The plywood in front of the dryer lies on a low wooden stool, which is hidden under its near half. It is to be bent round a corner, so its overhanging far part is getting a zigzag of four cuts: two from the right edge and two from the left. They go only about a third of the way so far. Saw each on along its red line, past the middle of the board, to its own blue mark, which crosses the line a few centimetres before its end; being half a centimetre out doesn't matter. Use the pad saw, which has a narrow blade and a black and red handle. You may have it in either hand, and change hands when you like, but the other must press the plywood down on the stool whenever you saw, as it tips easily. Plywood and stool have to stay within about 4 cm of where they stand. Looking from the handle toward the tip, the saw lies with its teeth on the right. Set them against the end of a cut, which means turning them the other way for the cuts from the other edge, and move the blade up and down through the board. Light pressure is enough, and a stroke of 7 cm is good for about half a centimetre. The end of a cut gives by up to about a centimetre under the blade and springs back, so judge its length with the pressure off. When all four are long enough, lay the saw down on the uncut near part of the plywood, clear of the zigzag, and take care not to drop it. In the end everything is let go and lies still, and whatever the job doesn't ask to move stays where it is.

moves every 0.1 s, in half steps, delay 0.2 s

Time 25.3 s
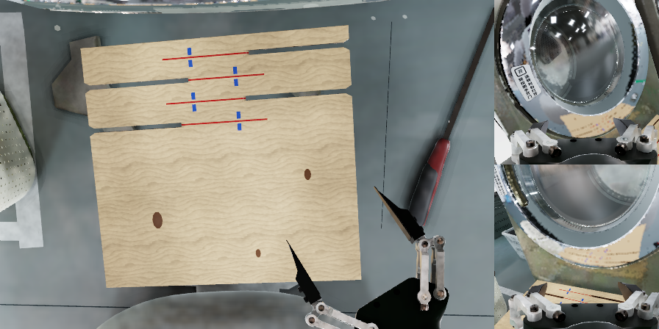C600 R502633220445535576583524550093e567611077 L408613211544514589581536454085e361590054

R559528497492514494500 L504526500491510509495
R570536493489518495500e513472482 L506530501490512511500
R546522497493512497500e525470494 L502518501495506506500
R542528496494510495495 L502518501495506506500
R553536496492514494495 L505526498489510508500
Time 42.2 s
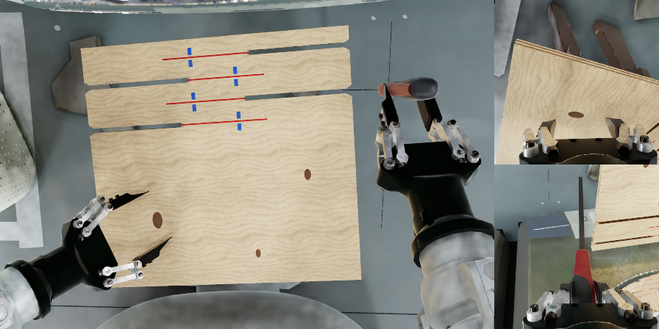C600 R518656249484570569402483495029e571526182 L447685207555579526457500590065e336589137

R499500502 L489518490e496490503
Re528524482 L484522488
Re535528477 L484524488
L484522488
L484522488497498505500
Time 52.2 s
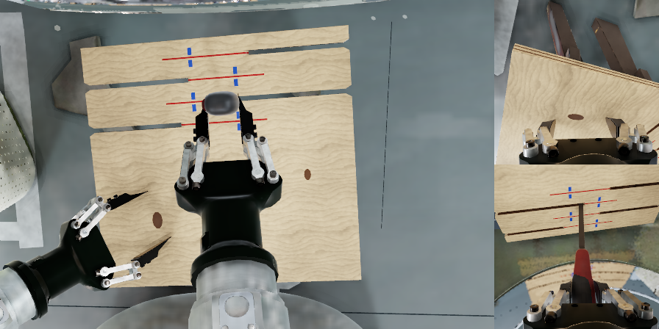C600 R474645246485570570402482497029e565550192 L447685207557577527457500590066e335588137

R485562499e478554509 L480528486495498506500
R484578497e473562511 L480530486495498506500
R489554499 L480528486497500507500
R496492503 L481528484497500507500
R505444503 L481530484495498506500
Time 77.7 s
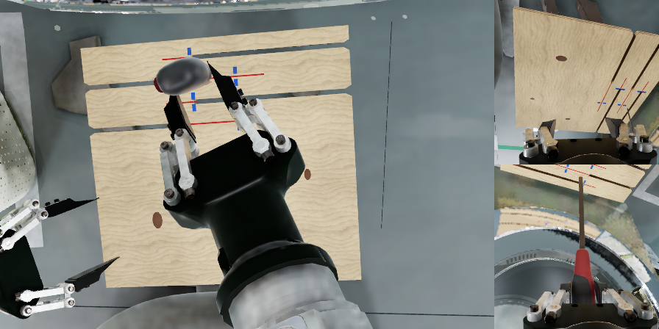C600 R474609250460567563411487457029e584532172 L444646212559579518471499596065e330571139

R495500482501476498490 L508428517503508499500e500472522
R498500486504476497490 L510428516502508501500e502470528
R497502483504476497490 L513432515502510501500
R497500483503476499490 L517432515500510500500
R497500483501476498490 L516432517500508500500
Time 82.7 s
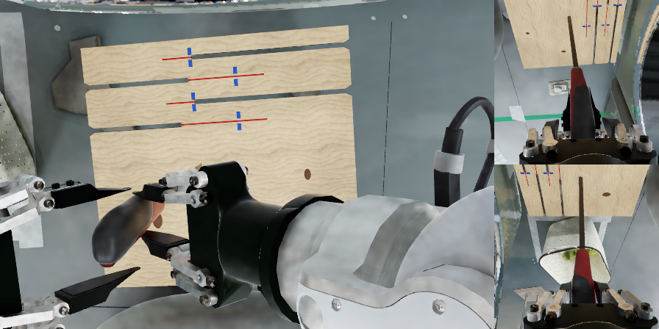C600 R464609224428569497504499400029e582526172 L466600224561579507494496600057e344532166

L499502497498500499470
L499500497500500500470
L499500497500500500470
hold
hold
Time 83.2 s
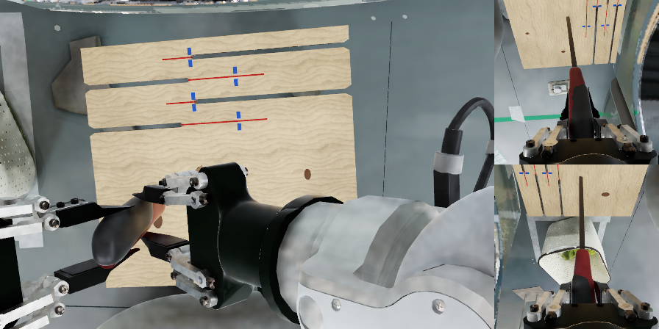C600 R464609224428569497504499400029e582526172 L466600224561579507493496600031e344529166

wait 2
R501500503502500501535
R501500503502500501535
R502500501499500502532
R500502496497500501514 L500500504
R500502496 L500500504
R500502496
R500502496
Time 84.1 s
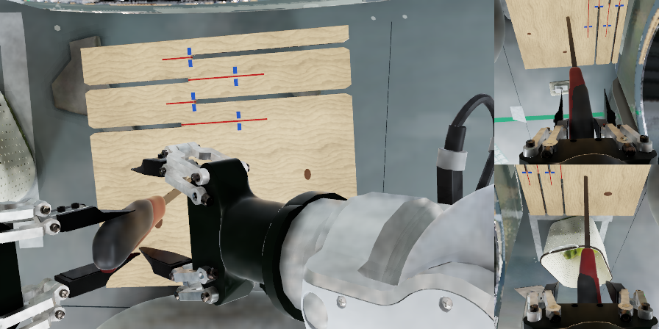C600 R464609225428569497503500400062e582526172 L466600223561579507494496600031e344529166

hold
R521504497 L482500505498492499490
R543506498 L464500505498482499490
R563510499 L446500506498472499490
R572512498 L445500500497470496490e464498441
R557510501 L458500500499478497490e476486453
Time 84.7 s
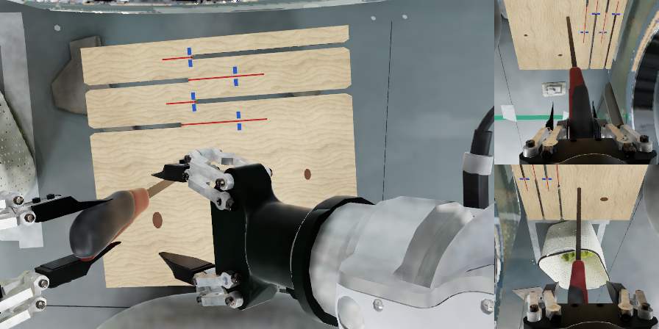C600 R469610223428569496504499400062e585527169 L461600225560579512484497599031e341530162

R547526498501506498500 L451502501498476499490
R545544493501508498500 L437502501497468496490
R532564484499510497500 L432502503497466496490
R517572484497512496500 L443502499499472497490e475506442
R506558483497508496500 L458498500499480497490e486494456
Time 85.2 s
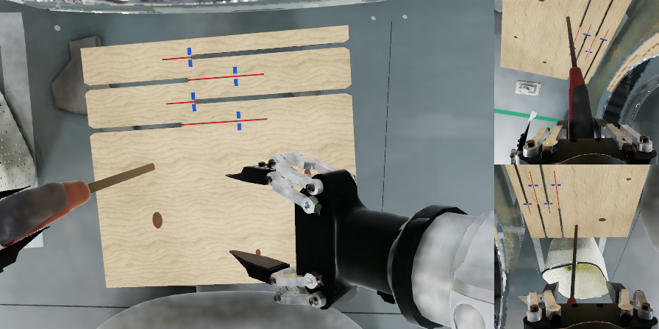C600 R482617223428570500500500400062e591531162 L446600228557578527458499591031e333532148

R505558485498508495500 L455500501498478499490
R504566486498510495500 L448502502498472499490
R504562482497510496500 L455502501499476497490
R504562482497510496500 L458500500499478497490
R503566484498510495500e493506514 L450500503497474496490e489508457
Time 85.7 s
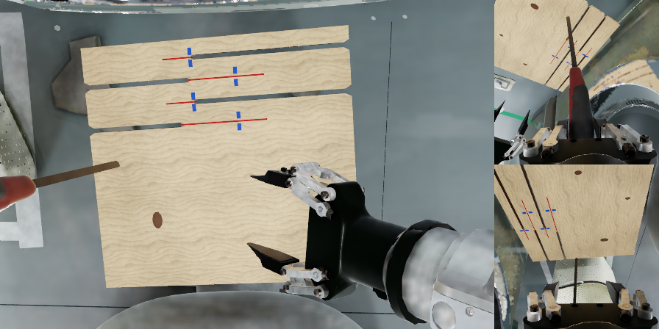C600 R484631220431572505492499400062e592535161 L434600229551577538440501580031e328535137

R504562482498508495500e490504515 L455500501499478497490e493502463
R502560481497508496500 L454502503498478499490
R504568482497510496500 L452502504499474497490
R504562482497508496500 L456502504499476497490
R501560483500508496500 L462510500497478496490
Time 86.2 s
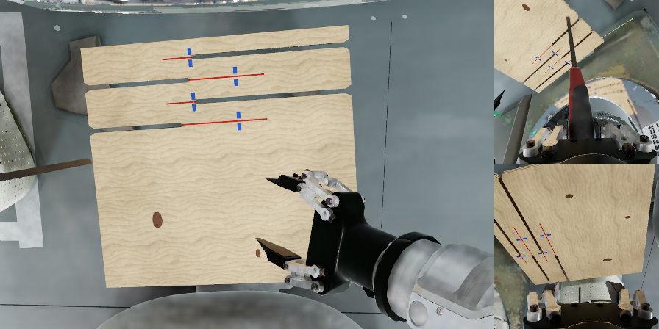C600 R485646217434574511482499402062e591538164 L422601231544577547424504565031e326538128

R501566485500510496500 L462516502499474497490
R500560480497508496500 L468518502499478497490
R501560483497508496500 L480534500496478498490
R503566488500510496500 L480548504496472498490
R502560486498508495500 L487548498496478498490
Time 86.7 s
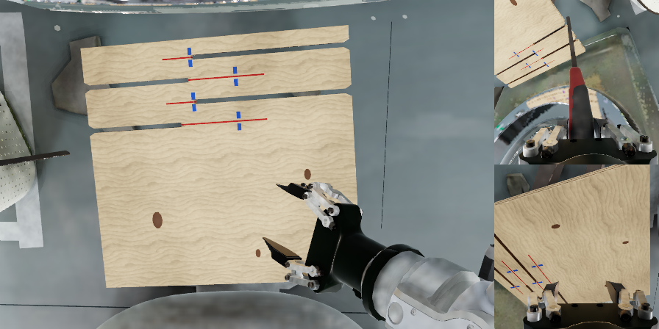C600 R486663213438577516473498404062e589544169 L410604233533576556410506544031e324543122

R505548489499506497500e482514525 L497556496498482499490
R506542496 L503568499499480497490
R511548490499502497500 L509580495496480498490
R512538493 L510578498496482498490
R511528496 L512578497496484498490
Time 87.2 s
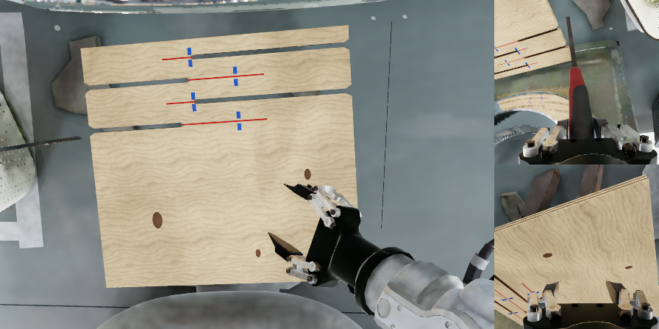C600 R487676211441578519467499406062e586549174 L407618235522576561403509523031e325542127

R513522500 L511578496496482500490
R509514500 L508550497497490501490
R509512500 L509548500498492499490
R508510497 L506554505499486497490
R510512498 L507560499498486499490
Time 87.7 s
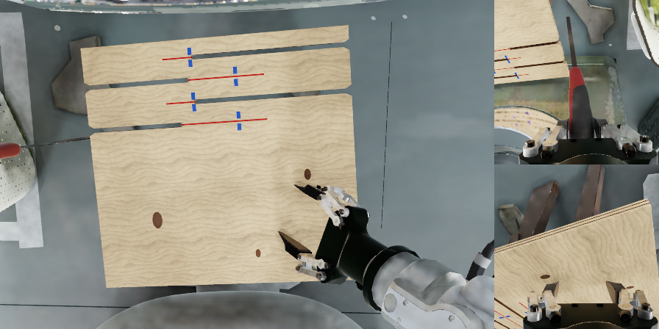C600 R489682210442579519467499406062e585552175 L409633234514577562401510511031e329538141

R511514496 L505548498497490501490e515524543
R512514497 L504528500e508520521
R516516494 L506518505501494498490
R517518492 L506518505501494498490
R519520493 L506522501500496500490
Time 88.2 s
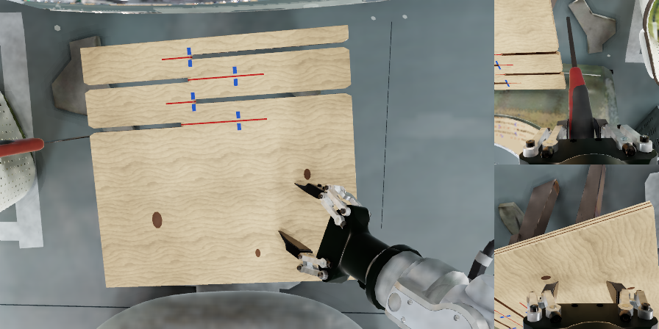C600 R489682210440578520467499406064e585553175 L410645235508578562401511500031e333542152

R520522494 L503516504500496500490
R521524492498502495500 L504514502
R522526491496502494500 L504514502500496500490
R524526491496502494500 L504514502
R525528490496500494500 L506512501500496500490
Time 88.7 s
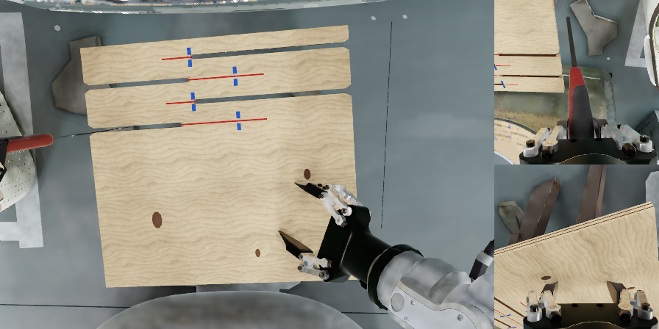C600 R489682210439577520467499406064e585553175 L411650236506578563401511496031e335544157

R525528490498500495500 L503506504
R525528490497500492500 L505502503
R525528490497502492500
R525528490497502492500 L504498502
R525528490497502492500
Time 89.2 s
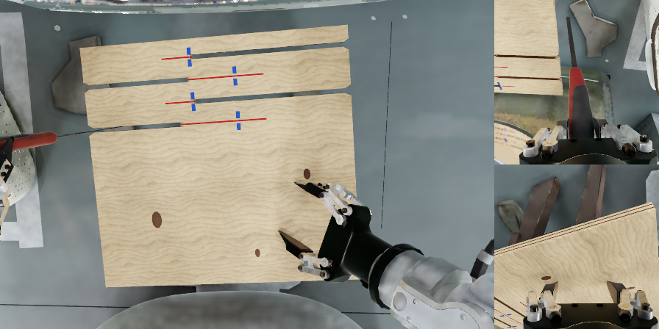C600 R489682210438576520467499406065e585553175 L411652236504578563401511493031e337545160

R500500500500500500500 L500500500
R500500500
R503502499
R504502500
R504502500
hold
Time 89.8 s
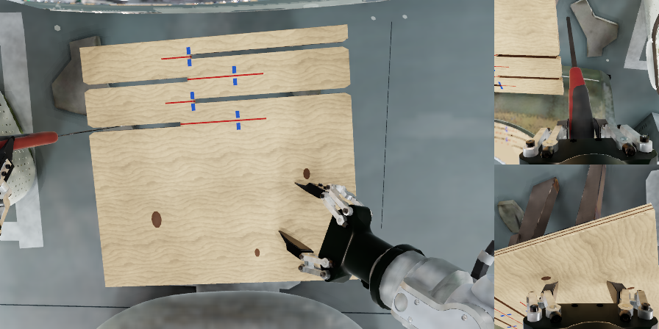C600 R489682210438576520467499406064e585553174 L411652236504578563401511493031e337545160

R505504498
R510508498
R511510496
R512514497
R512514497
R512512497
R512512497
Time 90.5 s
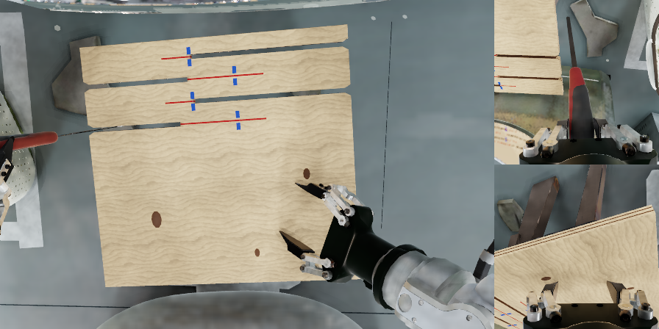C600 R490682210437575520467499405064e586554174 L411652236504578563401511493031e337545160

R512512497
R512512497
R512512497
R512512497
R512512497
R512512497 L514500504
R512512497 L524498509501500498490
R512512497 L541498511
R512512497 L547502509
R512512497 L564502506
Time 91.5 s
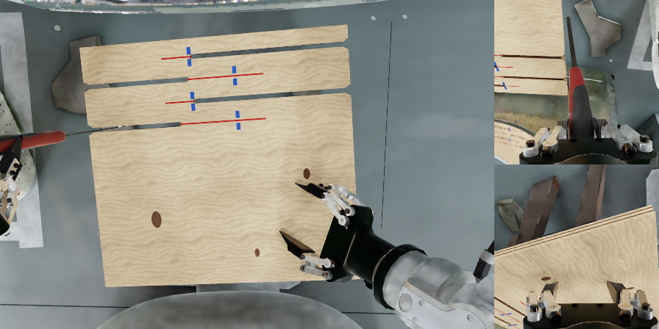C600 R490682210437575520467498405064e586554174 L414652236505578563401512493031e339546163

R512512497 L572500507
R512512497 L569496508e543522549
R512512497 L566498509e543526545
R512512497 L571498509
R512512497 L580496509
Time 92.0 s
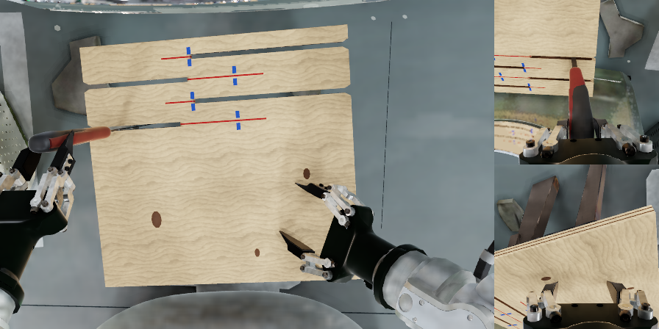C600 R490682210437575520467498405064e586554174 L429653238505578563401512493031e349549175

R512512497 L548496507
R512512497 L548498507e531524523
R512512497 L558500508e545530530
R512512497 L557498505
R512512497 L515448505
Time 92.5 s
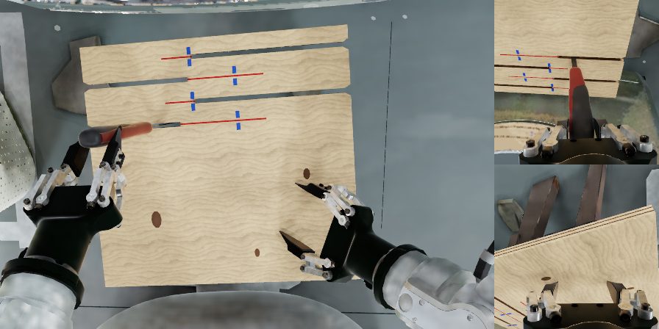C600 R490682210437575520467498405064e586554174 L443653239504578563401511493031e359553184

R512512497 L490402502
R512512497 L493372506
R512512497 L495376502
R512512497 L493374501
R512512497 L493372501
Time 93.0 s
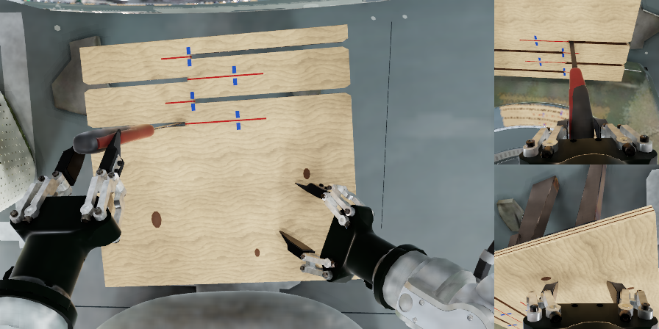C600 R490682210437575521467498405064e586554174 L446636239504578562401511493031e359547184

R512512497 L505450503
R512512497 L518528504
R512512497 L520576496
R512512497 L512554499e526502521
R512512497 L511552501e528502520
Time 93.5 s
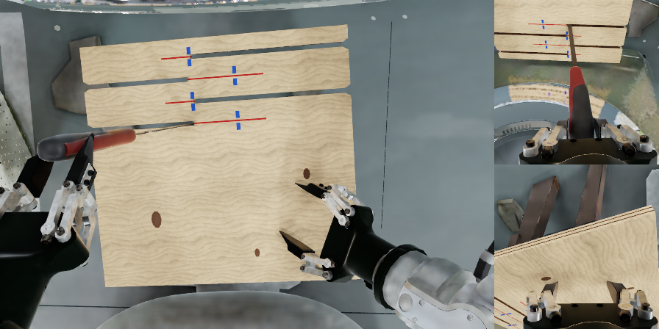C600 R490682210437575521467498405064e586554174 L446624240505577564401512493031e357540181

R512512497 L514558504
R512512497 L517574501
R512512497 L512554499
R512512497 L513552502
R512512497 L516562503
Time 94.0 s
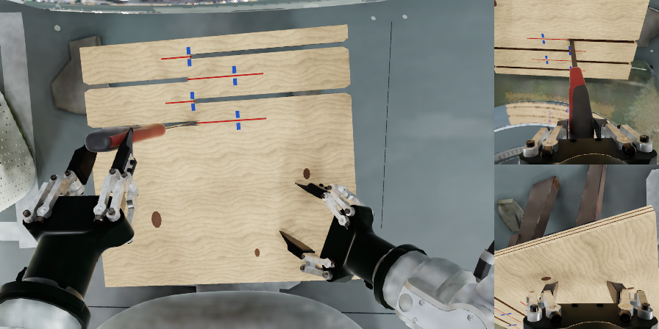C600 R490682210437575521467498405064e586554174 L449638240505577563401512493031e363545186

R512512497 L518576500
R512512497 L513552500
R512512497 L502474501
R512512497 L492406503e467458480
R512512497 L491372505e459442474
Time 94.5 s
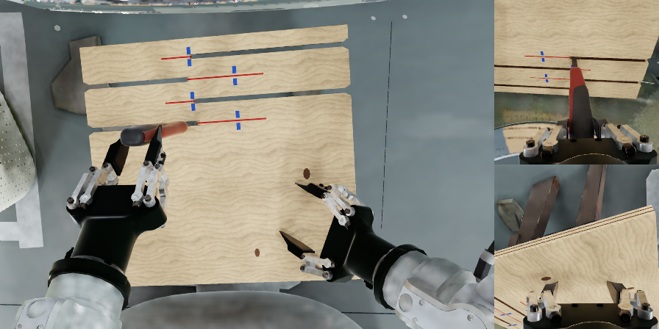C600 R490682210437575521467498405064e586554174 L452652239505578563401512493031e368552190

R512512497 L494374499
R512512497 L494374499
R512512497 L493374501
R512512497 L505452503
R512512497 L518528504e524496516
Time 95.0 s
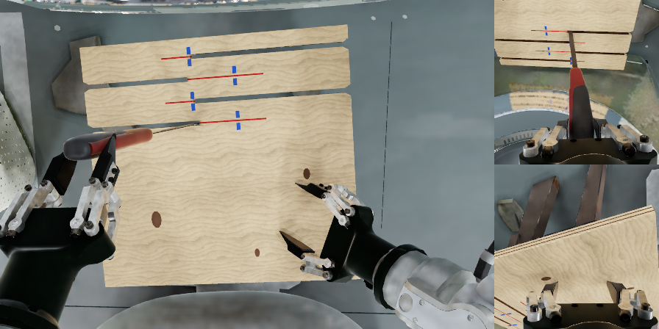C600 R490682210437575521467498405064e586554174 L448624239504578562401511493031e361540185

R512512497 L520576496e536512528
R512512497 L511552501
R512512497 L511552501
R512512497 L516560503
R512512497 L518574500
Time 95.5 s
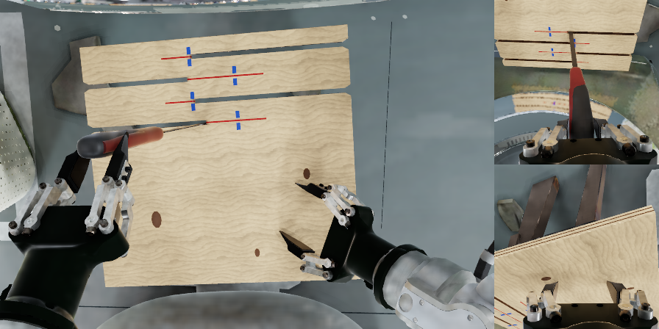C600 R490682210437575521467498405064e586554174 L451629240505577563401512493031e364540187

R512512497 L511552501
R512512497 L511552501
R512512497 L516562503
R512512497 L518576500
R512512497 L513552502
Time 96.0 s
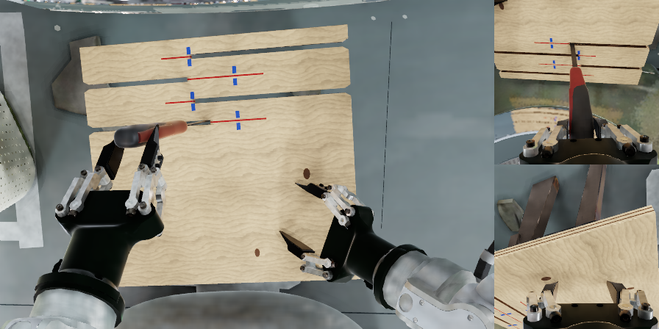C600 R490682210437575521467498405064e586554174 L454642240505577564401512493031e369546190

R512512497 L502472501
R512512497 L492406503
R512512497 L494372504e458442476
R512512497 L494374499e462444473
R512512497 L494376499
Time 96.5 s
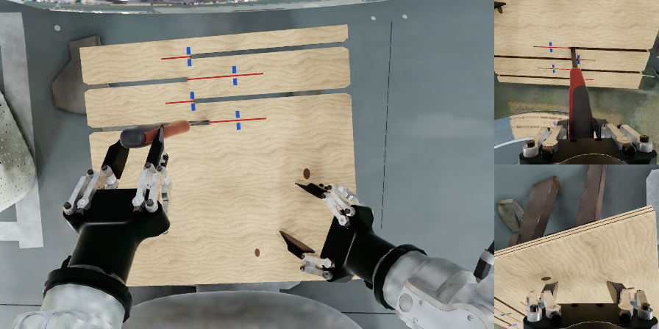C600 R490682210437575521467498405064e586554174 L455641240504578563401511493031e370546191

R512512497 L495374502
R512512497 L505452503
R512512497 L516528503e523494513
R512512497 L519576498e537512524
R512512497 L511552501
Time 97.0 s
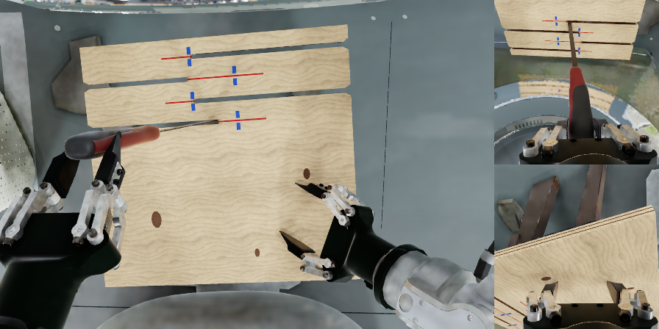C600 R490682210437575521467498405064e586554174 L453618241505577564401512493031e363535185

R512512497 L511552501
R512512497 L516560503
R512512497 L518574500
R512512497 L511552501
R512512497 L511552501
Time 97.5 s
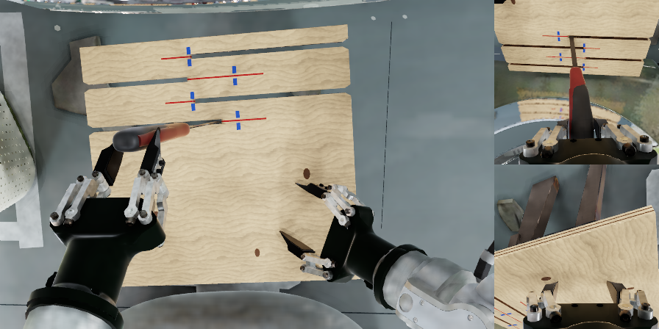C600 R490682210437575521467498405064e586554174 L457636240505577563401512493031e371541191

R512512497 L516560503
R512512497 L518574500
R512512497 L514552502
R512512497 L504474502e487502494
R512512497 L492406503e464464483
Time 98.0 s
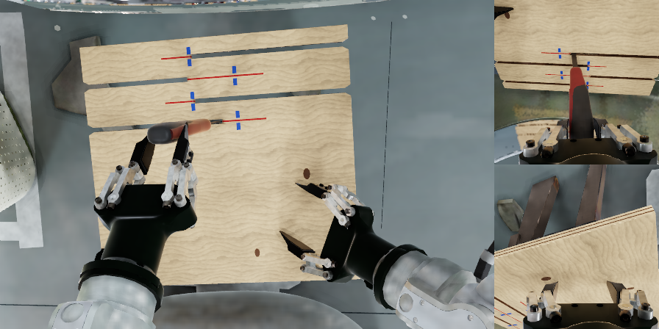C600 R490682210437575521467498405064e586554174 L460650240505577563401512493031e377550194

R512512497 L492372503
R512512497 L496374500
R512512497 L494376499
R512512497 L493374501
R512512497 L505452503e500454491
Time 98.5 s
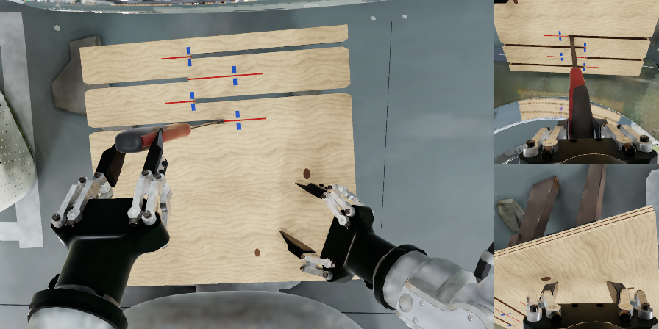C600 R490682210437575521467498405064e586554174 L458630240504578562401511493031e371541191

R512512497 L518528504e527488513
R512512497 L517574497
R512512497 L509552500
R512512497 L512552499
R512512497 L516560503
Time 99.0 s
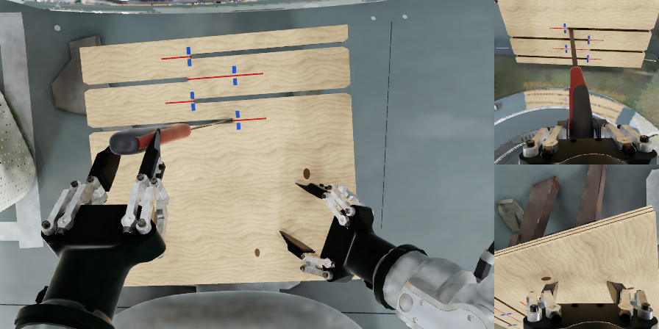C600 R490682210437575521467498405064e586554174 L459627240505577563401512493031e372536191

R512512497 L518576500
R512512497 L511552501
R512512497 L509552500
R512512497 L514560504
R512512497 L513576500
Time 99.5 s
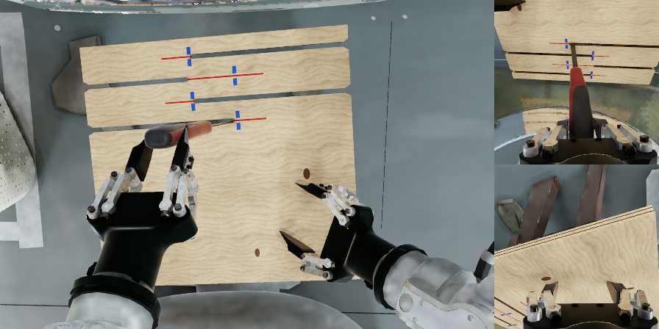C600 R490682210437575521467498405064e586554174 L462640240505578563401512493031e378543194

R512512497 L508550502
R512512497 L496474500e479504492
R512512497 L486406502e456466481
R512512497 L486374502
R512512497 L489374499
